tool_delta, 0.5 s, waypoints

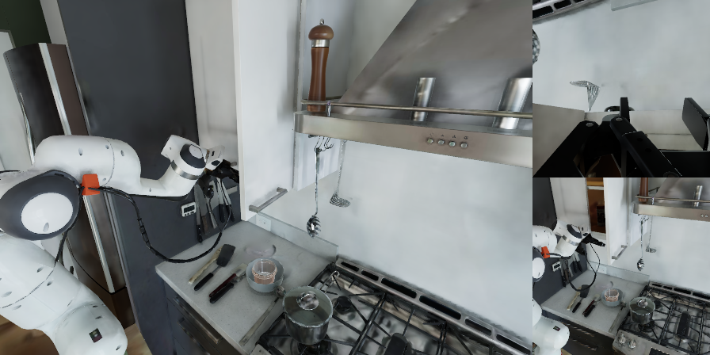R -66 377 930, 77 53 36, -43 0 90, 52. Camera 889, 0 36 93, 100 0 0

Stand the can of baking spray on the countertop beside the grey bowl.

R366505431501487500520
